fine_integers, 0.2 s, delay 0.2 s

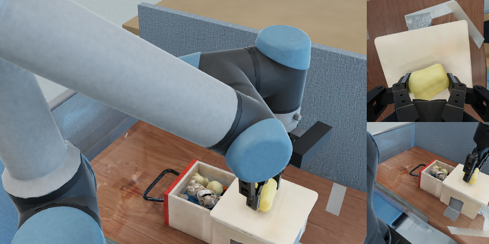R 337 -146 130, 0 0 -100, -98 20 0, 54. Camera -243 -324 717, 69 41 -59, 51 -86 0
33683,-14614,13026,-19925,24278,-19,5420

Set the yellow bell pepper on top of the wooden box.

33675,-14641,18372,-19925,24277,-27,7429
